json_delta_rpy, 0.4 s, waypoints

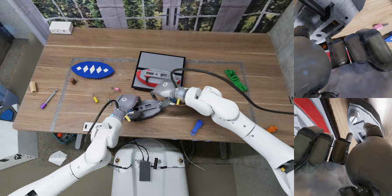R 451 -55 98, 0 1 -100, -90 -44 0, 32, tips -68 -143 227, -66 -185 228, -31 -144 132, -12 -150 120, 3 -158 114. L 435 36 58, 6 -26 -96, 98 21 0, 28, tips -67 146 221, -66 184 222, -29 146 128, -12 151 120, 5 160 111. Camera 121 -9 855, 42 1 -91, 0 -100 -2

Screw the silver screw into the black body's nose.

{"right": {"position": {"x": 6.0, "y": -2.0, "z": 1.4}, "rotation": {"roll": -0.8, "pitch": -0.3, "yaw": 15.8}, "grip": 0.39, "thumb": {"thumb_x": -0.8, "thumb_y": 1.4, "thumb_z": 0.3}, "index": {"index_x": -0.5, "index_y": -1.1, "index_z": 0.2}, "ring": {"ring_x": 0.0, "ring_y": 0.0, "ring_z": 0.1}}, "left": {"position": {"x": -0.1, "y": -0.1, "z": 0.0}, "rotation": {"roll": 0.0, "pitch": 0.1, "yaw": -0.1}, "grip": 0.00, "thumb": {"thumb_x": 0.2, "thumb_y": 0.0, "thumb_z": 0.1}, "index": {"index_x": 0.0, "index_y": -0.1, "index_z": 0.0}, "ring": {"ring_x": 0.0, "ring_y": 0.0, "ring_z": 0.1}}}
